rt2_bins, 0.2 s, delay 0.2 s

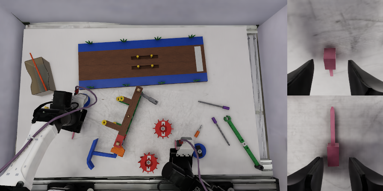R 154 -161 23, 51 -1 -86, 0 -100 1, 34. L 282 293 21, 0 1 -100, -27 -96 -1, 41. Camera 310 -6 841, 13 -1 -99, 0 -100 1

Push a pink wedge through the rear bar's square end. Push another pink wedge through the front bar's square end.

0 128 128 128 128 128 128 150 128 128 128 128 128 128 135
